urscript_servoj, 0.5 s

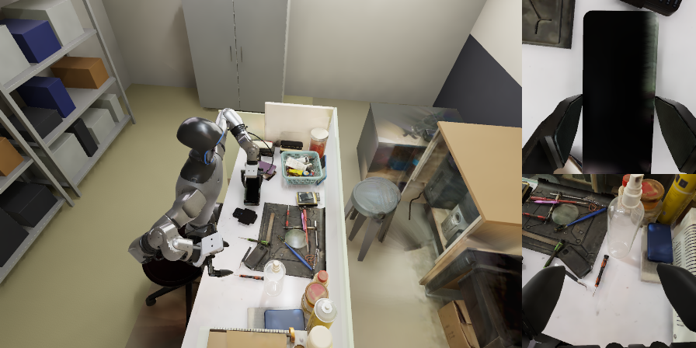R joints 44 -64 -104 -34 73 78 51, 162 -279 215, 75 30 -59, 35 -93 -3, 82. L joints 54 100 44 -47 -43 30 -39, 141 158 53, 7 -42 -91, -99 -13 -1, 63. Camera 331 -650 1002, -13 68 -73, 98 18 0
servoj([0.7756, -1.1105, -1.8133, -0.5848, 1.2795, 1.3601, 0.8858]) # right
rq_move(0) # right
servoj([0.9507, 1.7423, 0.7673, -0.8255, -0.7555, 0.5289, -0.6735]) # left
rq_move(58) # left

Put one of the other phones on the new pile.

servoj([0.9800, 1.7970, 0.6815, -0.7837, -0.7640, 0.4465, -0.5820]) # left
rq_move(0) # left
